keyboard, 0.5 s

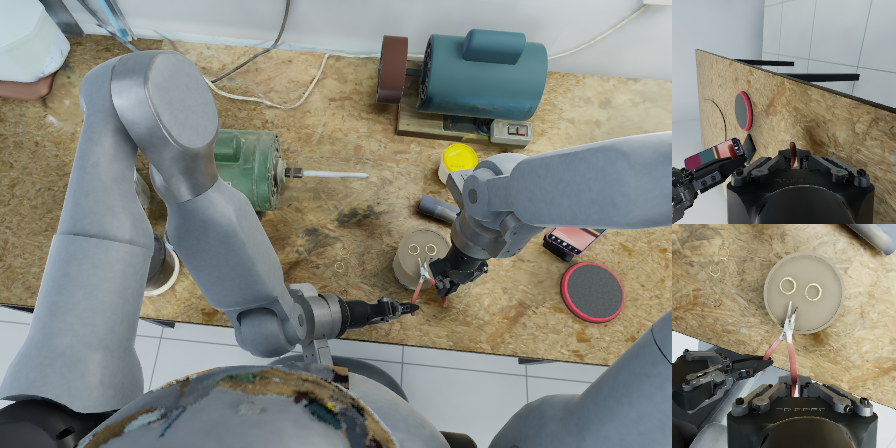R 186 790 157, -7 97 -24, 97 12 21, 8. L 145 843 139, 82 56 16, -56 83 -3, 9. Camera 941, 0 94 34, 100 0 0

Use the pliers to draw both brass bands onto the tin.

R> a1 x8 L> r2 w1 x9
